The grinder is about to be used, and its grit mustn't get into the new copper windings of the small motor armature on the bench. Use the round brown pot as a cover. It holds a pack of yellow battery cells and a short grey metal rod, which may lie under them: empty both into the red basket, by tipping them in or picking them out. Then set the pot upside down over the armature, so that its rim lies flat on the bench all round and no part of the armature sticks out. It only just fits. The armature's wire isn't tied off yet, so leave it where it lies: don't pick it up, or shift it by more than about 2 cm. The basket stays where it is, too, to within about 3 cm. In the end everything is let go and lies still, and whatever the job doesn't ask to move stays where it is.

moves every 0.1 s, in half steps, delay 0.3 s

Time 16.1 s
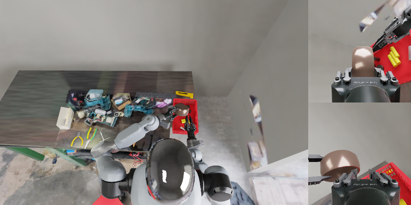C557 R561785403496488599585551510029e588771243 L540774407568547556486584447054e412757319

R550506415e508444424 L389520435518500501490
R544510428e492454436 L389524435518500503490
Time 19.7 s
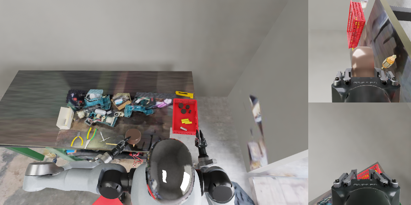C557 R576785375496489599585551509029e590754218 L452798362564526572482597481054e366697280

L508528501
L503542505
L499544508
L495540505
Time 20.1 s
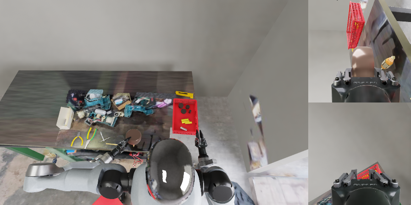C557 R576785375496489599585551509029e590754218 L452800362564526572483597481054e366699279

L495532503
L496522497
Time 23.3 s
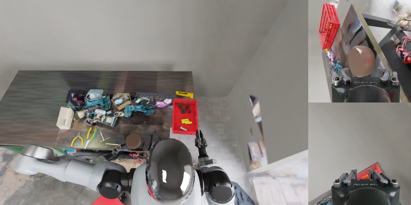C557 R576785374496489599585551509029e590754218 L441804347555557562463582457076e370673294

L497504495
L497504495
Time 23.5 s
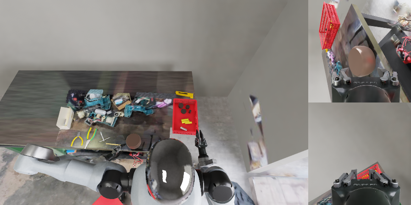C557 R576785374496489599585551509029e590754218 L441804347555557562463582457076e370673294

L499502496
L498502498
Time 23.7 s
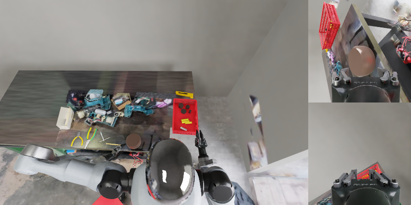C557 R576785374496489599585551509029e590754218 L441804347555557562463582457076e370673294

L498502498
L498502498
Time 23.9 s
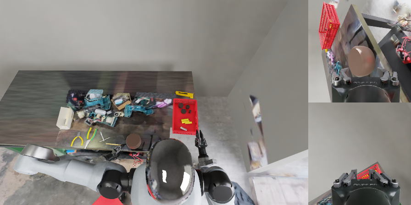C557 R576785374496489599585551509029e590754218 L441804347554557562463582457076e370673294

L496502497
L496502497
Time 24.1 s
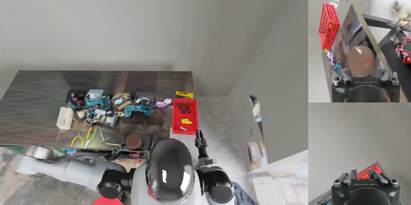C557 R576785374496489599585551509029e590754218 L441804347555557562463582457076e370673294

L498502498
hold
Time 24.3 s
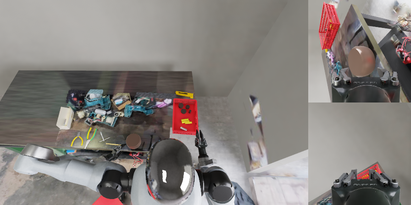C557 R576785374496489599585551509029e590754218 L441804347555557562463582457076e370673294

hold
hold
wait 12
done
